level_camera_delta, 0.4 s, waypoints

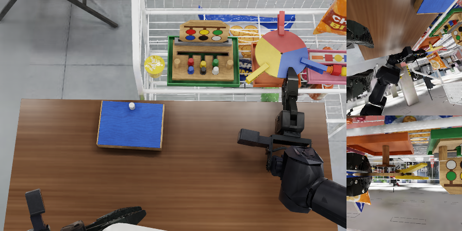R 306 972 431, 10 -1 99, 0 -100 -1, 6. L -71 890 69, 89 19 41, 30 -92 -23, 45. Camera 1070, 0 95 31, 100 0 0

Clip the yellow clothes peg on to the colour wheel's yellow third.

R500503500500500500494 L500500500500500500501
